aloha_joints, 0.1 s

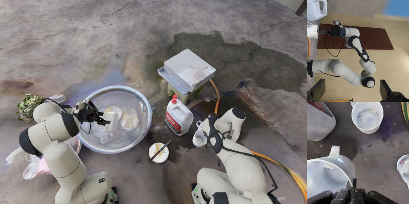R joints -21 -39 10 -169 18 128 -17, 301 -364 198, 3 14 -99, -14 -98 -14, 3. L joints 21 25 8 -120 -59 49 59, 391 272 347, -29 -91 28, 13 26 96, 88. Camera -110 9 1282, 55 -2 -84, -4 -100 0
[0.365, 0.440, 0.134, -2.096, -1.034, 0.856, 1.024, 1.00, -0.374, -0.679, 0.174, -2.946, 0.319, 2.236, -0.304, 0.03]

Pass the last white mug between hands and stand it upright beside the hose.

[0.365, 0.440, 0.134, -2.096, -1.034, 0.856, 1.024, 1.00, -0.423, -0.475, 0.174, -2.908, 0.277, 2.388, -0.356, 0.00]
